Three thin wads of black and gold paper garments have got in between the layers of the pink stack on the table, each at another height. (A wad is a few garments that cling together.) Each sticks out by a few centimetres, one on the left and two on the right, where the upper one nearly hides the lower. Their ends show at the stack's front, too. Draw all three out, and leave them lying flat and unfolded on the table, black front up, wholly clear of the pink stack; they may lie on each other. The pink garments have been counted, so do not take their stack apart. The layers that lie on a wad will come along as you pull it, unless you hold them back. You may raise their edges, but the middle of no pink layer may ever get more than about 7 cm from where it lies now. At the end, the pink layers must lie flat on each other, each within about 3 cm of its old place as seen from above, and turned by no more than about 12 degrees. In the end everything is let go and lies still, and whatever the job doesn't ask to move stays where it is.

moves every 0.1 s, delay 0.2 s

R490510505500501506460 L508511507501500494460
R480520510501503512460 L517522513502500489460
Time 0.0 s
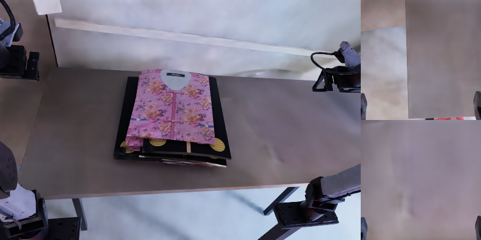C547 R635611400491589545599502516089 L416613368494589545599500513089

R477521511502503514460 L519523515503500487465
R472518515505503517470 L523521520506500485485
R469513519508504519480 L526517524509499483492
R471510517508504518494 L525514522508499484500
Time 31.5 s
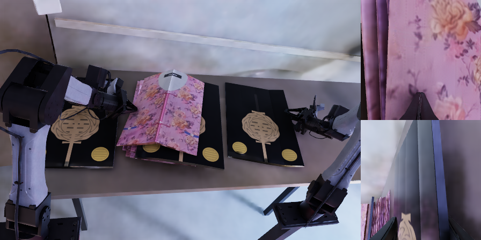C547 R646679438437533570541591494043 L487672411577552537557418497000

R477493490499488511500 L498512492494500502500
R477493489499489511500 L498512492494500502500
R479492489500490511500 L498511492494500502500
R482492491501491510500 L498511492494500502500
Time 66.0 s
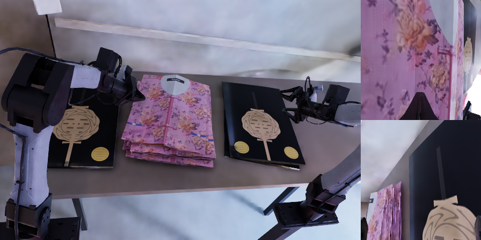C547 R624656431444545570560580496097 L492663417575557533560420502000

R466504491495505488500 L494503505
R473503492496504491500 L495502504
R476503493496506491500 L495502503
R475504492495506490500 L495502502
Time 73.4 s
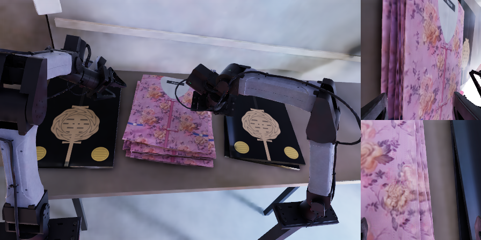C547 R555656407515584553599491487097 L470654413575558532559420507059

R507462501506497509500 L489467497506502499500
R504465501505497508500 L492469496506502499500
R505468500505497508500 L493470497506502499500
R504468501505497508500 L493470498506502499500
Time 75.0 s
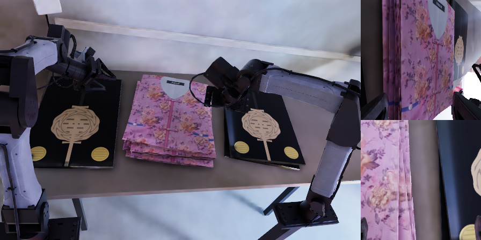C547 R561646407508583556599498490097 L463643411576556534559419502059

R498502501 L500505499
R498501501 L500505500
R498501501 L500504500
R499501501 L500504500
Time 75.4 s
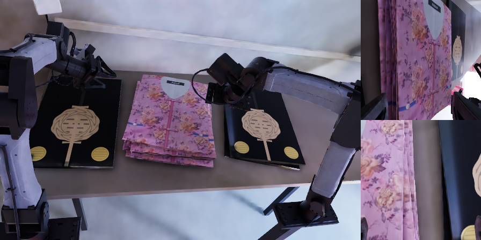C547 R561645407506582556600499490097 L464642410576556534559419501059

R500503500 L500504500
R500504500 L500504500
R500504500 L500504500
R500504500 L500504500
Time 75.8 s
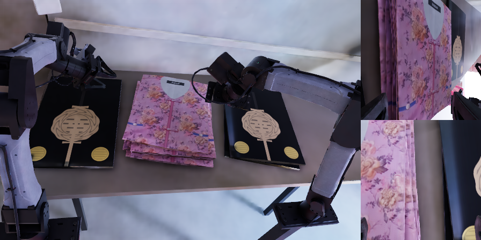C547 R561644407506582556600500490097 L464642410576556534559419501059

R500504500 L500504500
R500503500 L500504500
L500504500
L500504500
L500504500
L500503501
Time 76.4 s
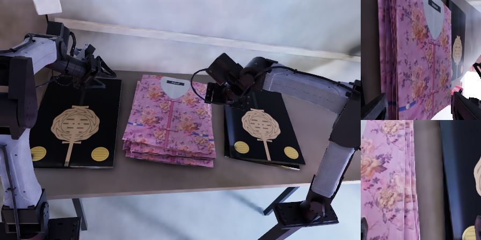C547 R561645407506582556600499490097 L464643410576556533559419501059

L500503501
L500502501
hold
hold
hold
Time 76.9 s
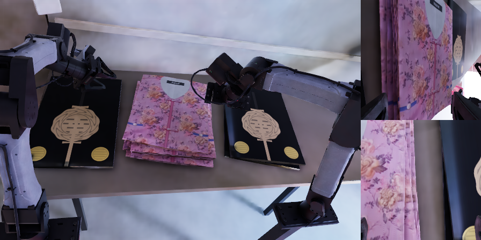C547 R561645407506582556600499490097 L464643410576556533559419502059

hold
hold
hold
hold
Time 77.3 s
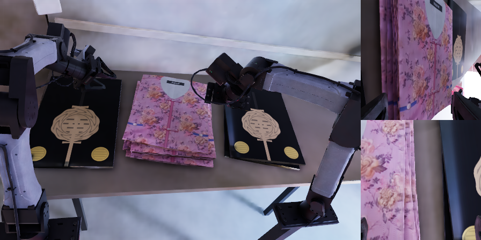C547 R561645407506583556600499490097 L464643410576556533559419502059

hold
hold
hold
hold
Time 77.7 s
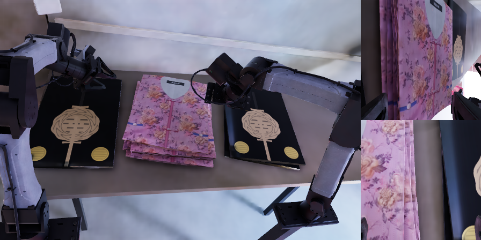C547 R561645407506583556600499490097 L464643410576556533559419502059

hold
hold
hold
hold
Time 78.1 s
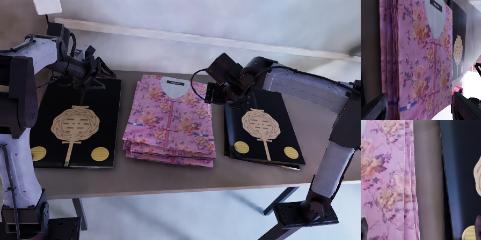C547 R561645407506583556600499490097 L464643410576556533559419502059

done
